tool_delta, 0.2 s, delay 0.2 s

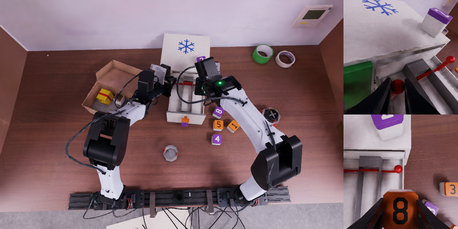R 140 716 401, 4 84 54, 100 1 -9, 40. L 6 773 468, 65 36 66, 76 -32 -57, 17. Camera 894, 0 93 36, 100 0 0

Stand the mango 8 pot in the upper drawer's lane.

R503442509498499500481 L500500500500500500483
